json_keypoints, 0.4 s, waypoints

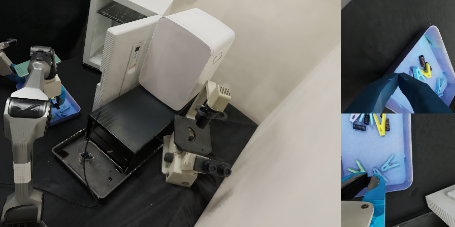R 336 57 83, 23 14 -96, 95 -23 19, 11. L 329 276 47, 46 -37 -81, 53 -61 59, 0. Camera -109 -565 900, 71 23 -67, 57 -75 35
{"right": {"points": [309.2, 40.6, 198.3, 321.6, 60.6, 79.7, 350.9, 53.4, 85.5]}, "left": {"points": [273.7, 320.7, 144.0, 334.1, 269.9, 53.1, 323.6, 282.1, 41.4]}}

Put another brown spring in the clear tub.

{"right": {"points": [274.6, -66.1, 225.0, 296.2, -46.2, 108.3, 311.5, -58.9, 110.6]}, "left": {"points": [273.0, 320.6, 142.2, 332.9, 271.4, 50.1, 322.2, 283.8, 38.6]}}
